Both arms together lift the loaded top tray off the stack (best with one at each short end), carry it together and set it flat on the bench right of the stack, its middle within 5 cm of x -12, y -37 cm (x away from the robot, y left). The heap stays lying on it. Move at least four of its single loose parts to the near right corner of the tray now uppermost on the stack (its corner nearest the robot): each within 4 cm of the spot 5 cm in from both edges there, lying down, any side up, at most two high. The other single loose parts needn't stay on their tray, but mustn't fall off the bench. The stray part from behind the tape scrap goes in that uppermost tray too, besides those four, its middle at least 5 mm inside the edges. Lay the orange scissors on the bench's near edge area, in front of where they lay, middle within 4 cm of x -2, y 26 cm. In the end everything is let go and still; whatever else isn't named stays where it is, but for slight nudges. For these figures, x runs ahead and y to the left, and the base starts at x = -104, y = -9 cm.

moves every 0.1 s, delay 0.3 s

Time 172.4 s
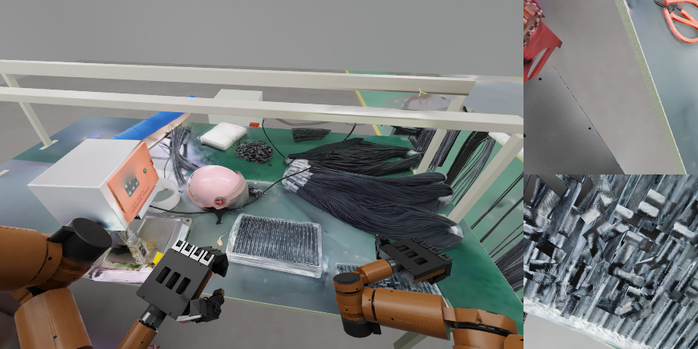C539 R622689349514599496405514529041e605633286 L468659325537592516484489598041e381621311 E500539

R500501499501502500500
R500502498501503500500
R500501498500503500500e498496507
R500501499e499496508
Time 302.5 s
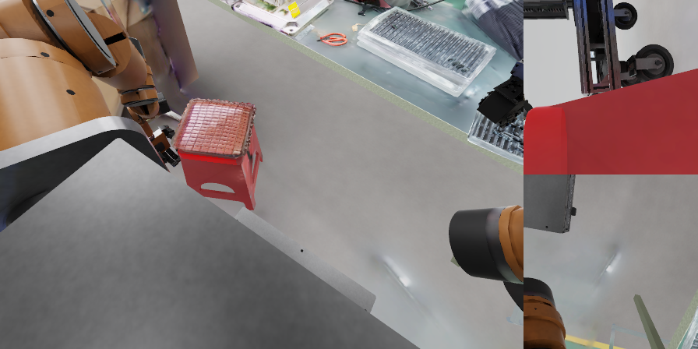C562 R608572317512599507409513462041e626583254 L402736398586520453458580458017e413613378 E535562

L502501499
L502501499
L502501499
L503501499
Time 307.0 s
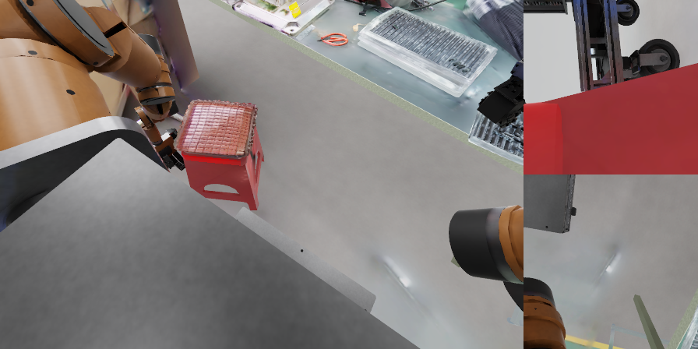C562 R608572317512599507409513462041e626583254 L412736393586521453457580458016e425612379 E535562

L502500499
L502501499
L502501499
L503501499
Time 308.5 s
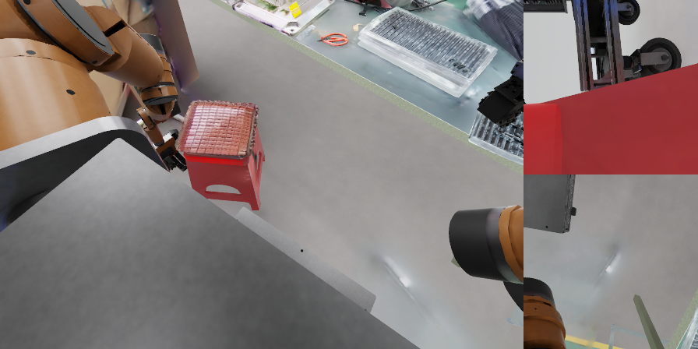C562 R608572317512599507409513462041e626583254 L414736392586520453458580458016e427611378 E535562

L487499505
L487499505
L487499504
L487499504
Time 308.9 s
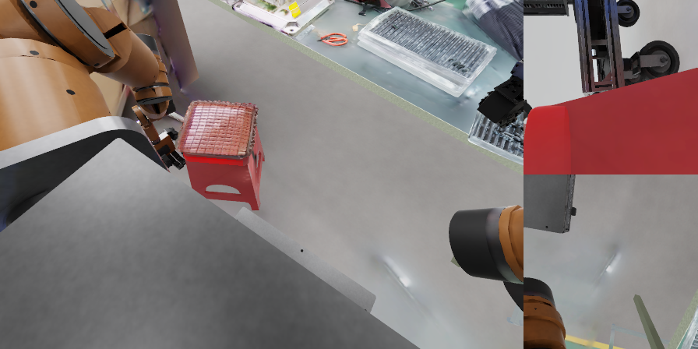C562 R608572317512599507409513462041e626583254 L409735394586520453458580458017e422612379 E535562

L488498504
L488496504
L488495505
L487496505
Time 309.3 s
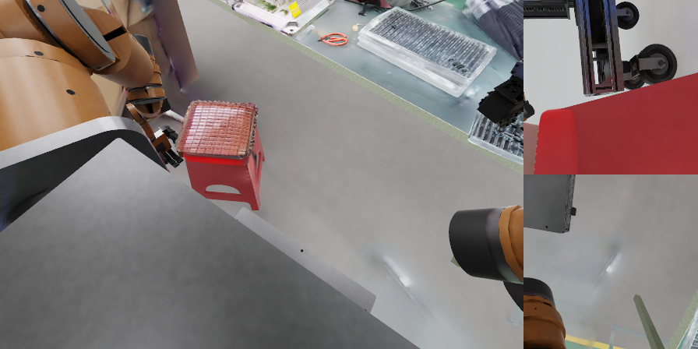C562 R608572317512599507409513462041e626583254 L405735396586520453458580458017e418612379 E535562

L487496504
L488496504
L488496505
L489496504
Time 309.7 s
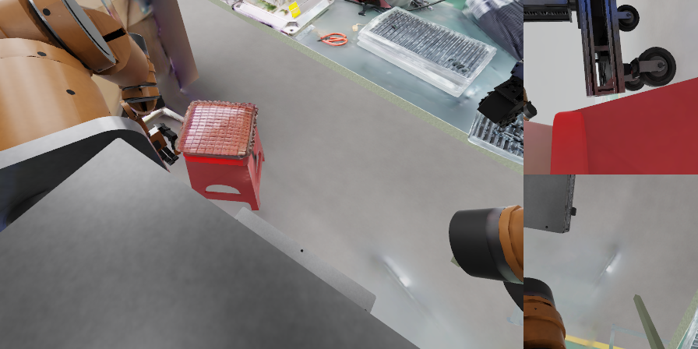C562 R608572317512599507409513462041e626583254 L399732398586520453458580458017e413611380 E535562

L485478504500499500540
L479459505500499500540
L489452506501499500516
L497449502
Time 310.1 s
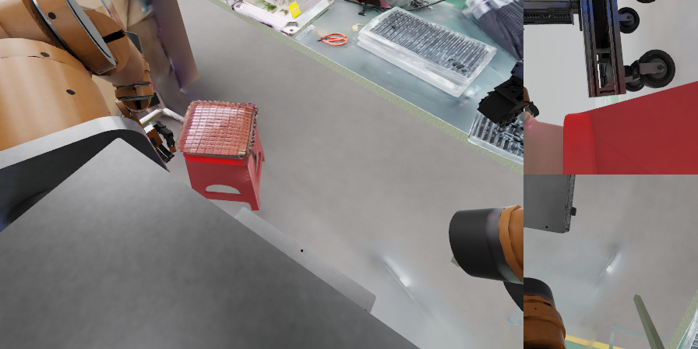C562 R608572317512599507409513462041e626583254 L393728400586520453458580458031e411609382 E535562

L500448501
L499448500
L499448500
L499448501e509465516
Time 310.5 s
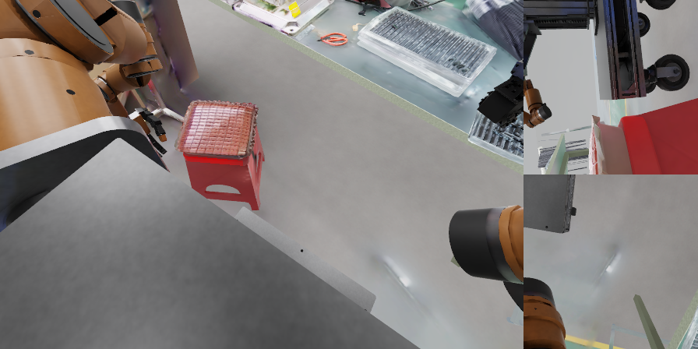C562 R608572317512599507409513462041e626583254 L388707400585520452457580458062e418597393 E535562

L499448501e507465513
L499449499
L499449499
L499448500
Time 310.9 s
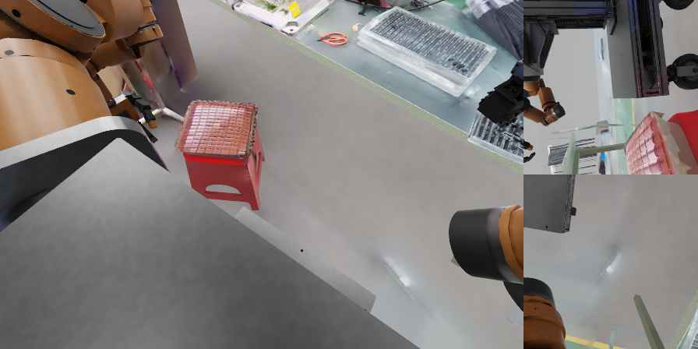C562 R608572317512599507409513462041e626583254 L387683399586520453458580458062e423581401 E535562

L500472501
L501495502
hold
hold
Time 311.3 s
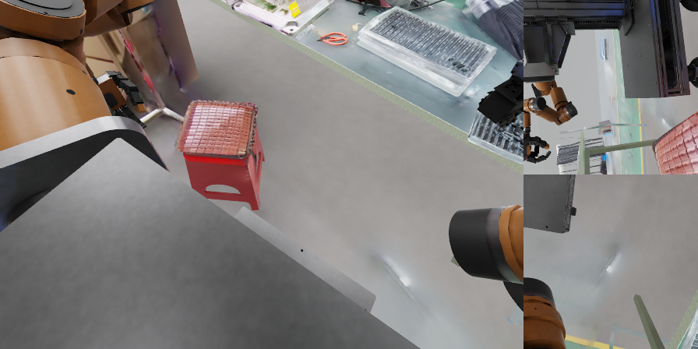C562 R608572317512599507409513462041e626583254 L386662398586521453458580458061e424564406 E535562

hold
hold
hold
hold
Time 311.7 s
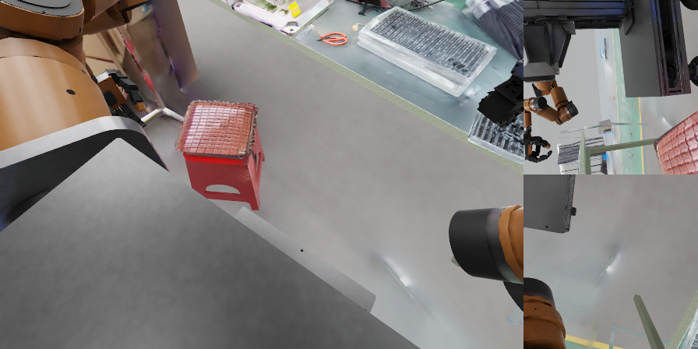C562 R608572317512599507409513462041e626583254 L386661398586521453458580458061e424563406 E535562

hold
hold
hold
hold
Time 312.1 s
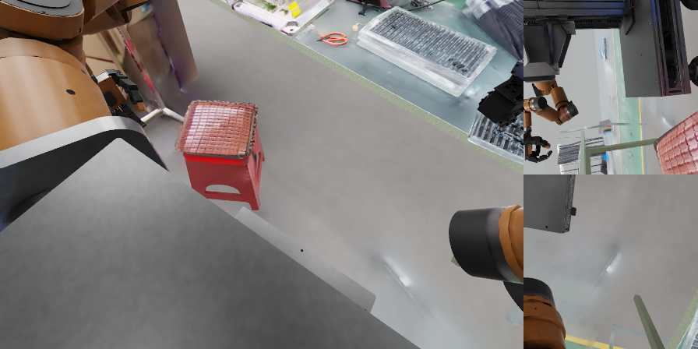C562 R608572317512599507409513462041e626583254 L386661398586521453458580458061e424563406 E535562

hold
hold
hold
hold
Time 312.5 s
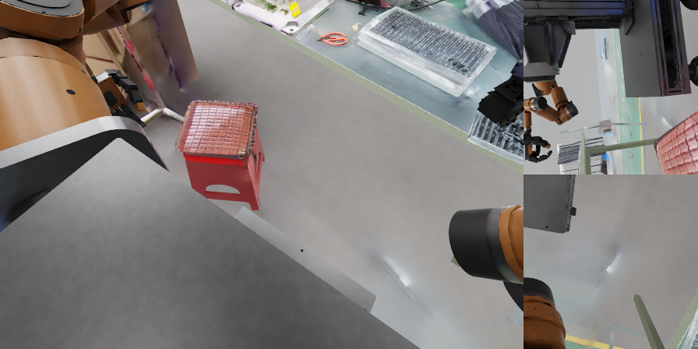C562 R608572317512599507409513462041e626583254 L386661398586521453458580458061e424563406 E535562

done
